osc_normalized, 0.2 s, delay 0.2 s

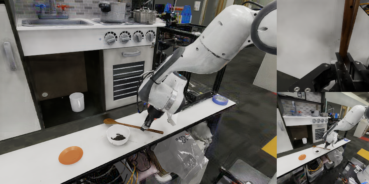R 565 51 43, 33 21 -92, -55 84 -1, 12. Camera 86 524 620, 66 -58 -48, -64 -77 5

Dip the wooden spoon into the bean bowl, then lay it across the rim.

[-0.059, -0.003, 0.139, -0.066, 0.100, 0.056, 0.99]
